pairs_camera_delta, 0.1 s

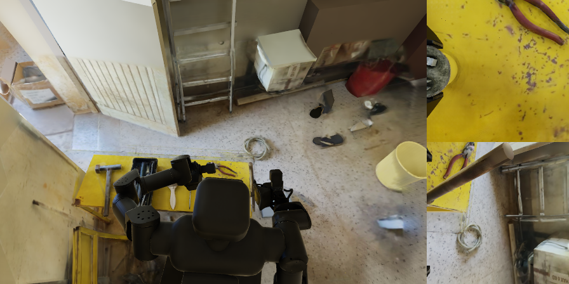R 257 186 1171, -9 -37 93, 99 -8 6, 105. L -72 241 1359, 29 51 81, 7 83 -55, 52. Camera 1332, 1 -53 -85

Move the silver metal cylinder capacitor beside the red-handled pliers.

L: position x=+1 y=+2 z=+2 rotation rx=+0.0 ry=+0.1 rz=+0.0 grip=-13
